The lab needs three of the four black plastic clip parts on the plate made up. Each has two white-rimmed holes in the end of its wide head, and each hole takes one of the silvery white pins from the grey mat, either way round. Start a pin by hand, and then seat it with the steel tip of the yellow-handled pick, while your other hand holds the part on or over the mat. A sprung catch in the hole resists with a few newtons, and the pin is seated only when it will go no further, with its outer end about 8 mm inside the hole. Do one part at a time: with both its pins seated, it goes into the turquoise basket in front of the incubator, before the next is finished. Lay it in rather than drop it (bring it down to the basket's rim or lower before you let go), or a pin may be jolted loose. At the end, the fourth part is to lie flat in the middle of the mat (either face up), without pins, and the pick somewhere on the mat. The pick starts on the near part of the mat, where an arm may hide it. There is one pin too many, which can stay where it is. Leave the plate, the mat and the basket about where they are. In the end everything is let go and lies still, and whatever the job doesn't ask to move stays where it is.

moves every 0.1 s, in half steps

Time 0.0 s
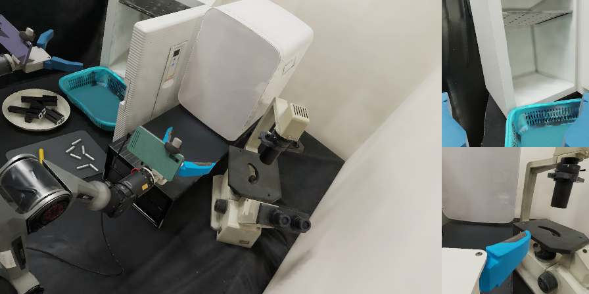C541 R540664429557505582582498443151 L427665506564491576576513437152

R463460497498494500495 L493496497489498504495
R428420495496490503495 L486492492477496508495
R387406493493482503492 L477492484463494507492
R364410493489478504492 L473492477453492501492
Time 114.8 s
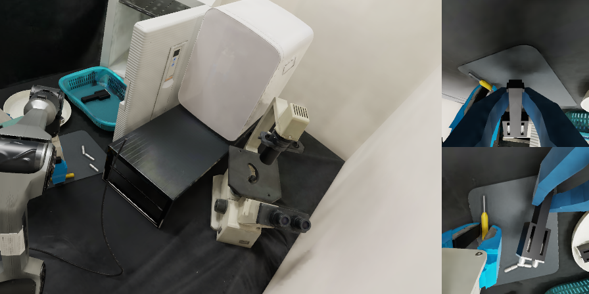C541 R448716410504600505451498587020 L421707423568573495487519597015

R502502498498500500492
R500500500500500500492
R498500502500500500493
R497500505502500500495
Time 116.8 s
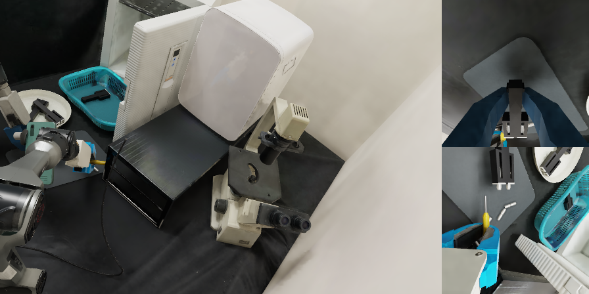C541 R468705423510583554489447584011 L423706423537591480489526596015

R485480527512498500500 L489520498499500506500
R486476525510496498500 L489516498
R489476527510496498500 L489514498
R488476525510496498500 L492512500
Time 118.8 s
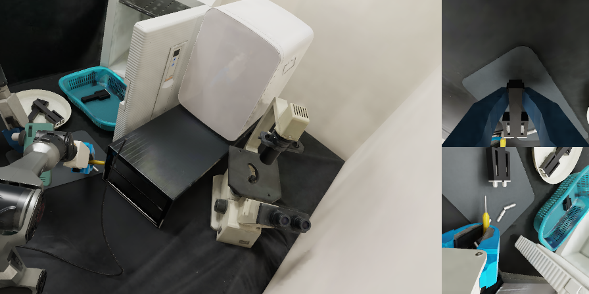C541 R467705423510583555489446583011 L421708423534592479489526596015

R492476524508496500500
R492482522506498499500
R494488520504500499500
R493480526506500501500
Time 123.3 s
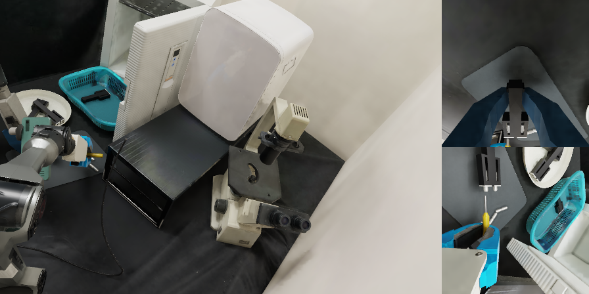C541 R464702427509581558487443581011 L421708423534592480489526596015

R491498506
R489500504500498500500
R487500505
R487500505500494500500
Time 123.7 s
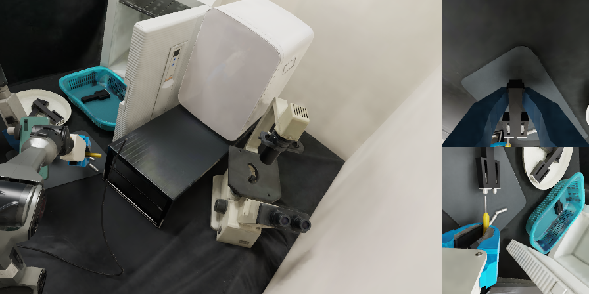C541 R463702427508581558487443581011 L421708423534592480489526596015

R484502503
R489502504
R491500504
R493500503
R493500503
R493500503
R493500503
R493500503
R493500503
R493500503
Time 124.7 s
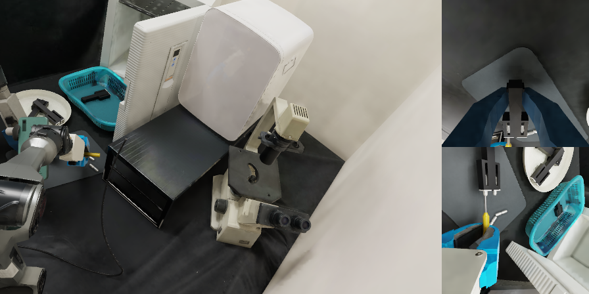C541 R462703427508581558485444581011 L421709423534592479489526596015

R493498503
R494498503
R496498503
R496498503
R496498503
R496498503
R496498503
R496498503
R496498503
R496498503
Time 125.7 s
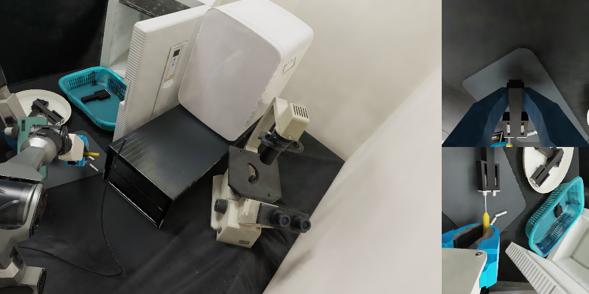C541 R461703427507581558485443581011 L421709423534592479489526596015

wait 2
R504498501
R506498501
R504502497
R501504494498498498500
R497506494
R493506493
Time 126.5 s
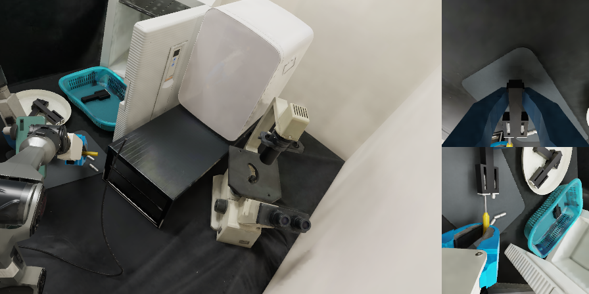C541 R460703428506581558485443581011 L421709423534592479489526596015

R493506493498496498500
R495508493
R495508493
R492510491496496499500
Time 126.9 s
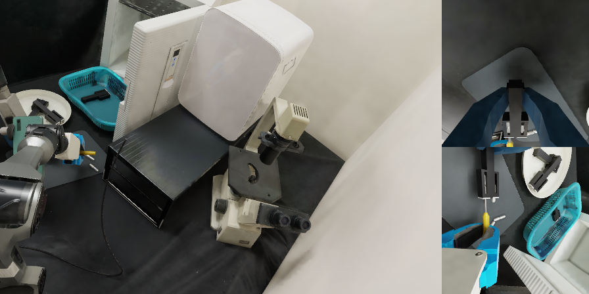C541 R458703428506581558483443581011 L421709423534592479489526596015

R490510492
R488510492496496499500
R482510493496494499500
R478510492496492501500
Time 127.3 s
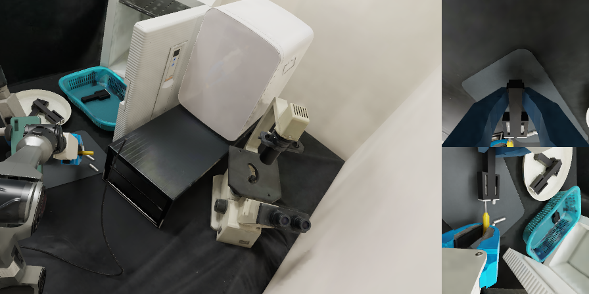C541 R457703428505581558481444580011 L420709423533592479489526596015

R480508494496494501500
R484508493 L504498501
R486508492 L507498503
R486508492 L507498503
R503504493498504502500 L507498503
R521502494498508502500 L507498503
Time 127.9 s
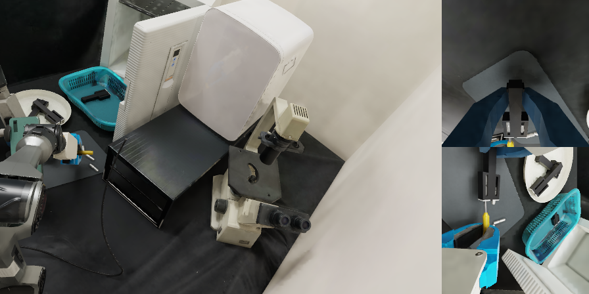C541 R457703428505581558480444580011 L420709423533592479489526596015

R538498495500512502500 L507498503
R554496496500516502500 L505498503
R558496497500516500500
R559496499500516500500 L493502497
